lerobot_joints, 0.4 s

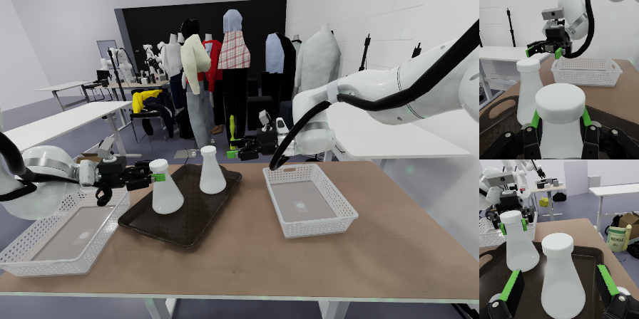R joints -10 39 37 -94 82 127 -127, 655 32 171, 6 99 -11, 100 -6 -1, 89. L joints -25 14 36 -133 -96 90 146, 544 239 145, 25 -96 -11, -97 -26 1, 49. Camera -15 -41 496, 88 5 -48, 3 -100 -5
{"right_j1.pos": -9.9, "right_j2.pos": 39.1, "right_j3.pos": 37.0, "right_j4.pos": -94.2, "right_j5.pos": 81.7, "right_j6.pos": 126.6, "right_j7.pos": -126.9, "right_grip.pos": 100, "left_j1.pos": -25.3, "left_j2.pos": 13.8, "left_j3.pos": 36.4, "left_j4.pos": -133.0, "left_j5.pos": -95.9, "left_j6.pos": 90.3, "left_j7.pos": 146.2, "left_grip.pos": 55}

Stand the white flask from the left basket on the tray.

{"right_j1.pos": -9.9, "right_j2.pos": 39.1, "right_j3.pos": 37.0, "right_j4.pos": -94.2, "right_j5.pos": 81.7, "right_j6.pos": 126.6, "right_j7.pos": -126.9, "right_grip.pos": 100, "left_j1.pos": -24.9, "left_j2.pos": 14.6, "left_j3.pos": 36.1, "left_j4.pos": -132.7, "left_j5.pos": -96.5, "left_j6.pos": 89.7, "left_j7.pos": 147.0, "left_grip.pos": 11}
